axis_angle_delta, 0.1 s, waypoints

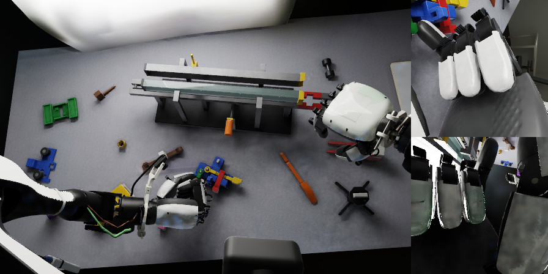R 343 -138 168, -45 54 -71, -73 -69 -5, 30, tips 48 100 69, 50 47 74, 23 76 8, 36 74 -7, 49 74 -22. L 274 144 33, 48 -17 -86, -37 -93 -2, 7, tips 27 -95 61, 26 -61 63, 13 -81 3, 28 -79 -10, 44 -78 -23. Camera 142 22 852, 28 12 -95, 7 -99 -11

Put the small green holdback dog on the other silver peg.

right position: 0.1 0.0 0.0; rotation: -0.01 -0.06 1.00 0.3; gripper: 3.5; thumb: 0.0 -0.1 0.0; index: 0.0 0.2 -0.1
left position: -0.1 0.0 0.0; rotation: -0.63 0.46 0.63 0.4; gripper: 2.2; thumb: 0.0 -0.4 0.1; index: 0.0 0.3 0.1
